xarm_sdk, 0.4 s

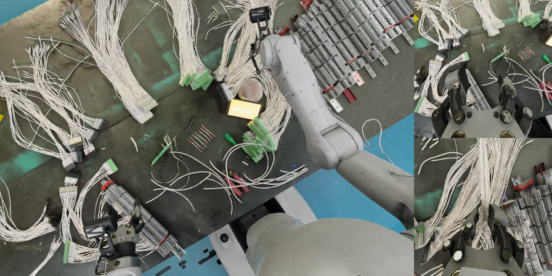R 617 -346 102, 49 -28 -82, -38 -92 9, 19. L 359 344 254, 79 -22 -56, -28 -96 -2, 61. Camera 345 65 921, 8 -5 -100, -53 -85 0
right.set_servo_cartesian([616.9, -345.8, 101.8, 173.9, -34.1, -18.8])
right.set_gripper_position(135)
left.set_servo_cartesian([358.6, 344.1, 254.0, -178.1, -55.6, -18.1])
left.set_gripper_position(429)

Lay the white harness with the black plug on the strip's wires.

right.set_servo_cartesian([605.0, -301.5, 125.3, 172.8, -34.9, -1.1])
right.set_gripper_position(0)
left.set_gripper_position(422)
